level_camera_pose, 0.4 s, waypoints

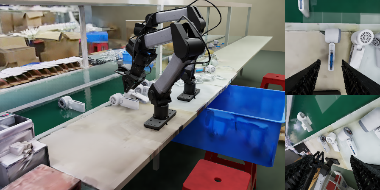R -9 273 1358, -34 85 -40, 75 50 43, 93. L -62 362 1136, -35 91 21, 54 1 84, 55. Camera 460, 0 33 95, 100 0 0
R498568589466585460575550543093 L485590534465591521554501584055

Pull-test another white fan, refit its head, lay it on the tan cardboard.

R498568589466585460575550543094 L485609534466591522555500584056
